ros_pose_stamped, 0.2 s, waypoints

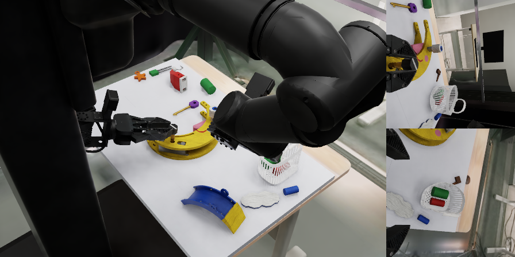R 242 -262 176, 55 15 -82, 26 -97 -1, 108. L 147 1 107, 91 -34 -24, -36 -93 -4, 24. Camera -320 -720 898, 45 58 -68, 79 -61 0
right_pose: {position: {x: 0.2421, y: -0.2625, z: 0.1757}, orientation: {x: -0.946, y: -0.125, z: -0.298, w: 0.042}}
right_gripper: {position: 0.1080}
left_pose: {position: {x: 0.1466, y: 0.0014, z: 0.1071}, orientation: {x: 0.771, y: -0.158, z: 0.609, w: 0.097}}
left_gripper: {position: 0.0243}

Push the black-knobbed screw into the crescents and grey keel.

right_pose: {position: {x: 0.2423, y: -0.2625, z: 0.1757}, orientation: {x: -0.946, y: -0.125, z: -0.297, w: 0.042}}
left_pose: {position: {x: 0.1445, y: 0.0003, z: 0.1041}, orientation: {x: 0.773, y: -0.162, z: 0.606, w: 0.096}}
left_gripper: {position: 0.0000}
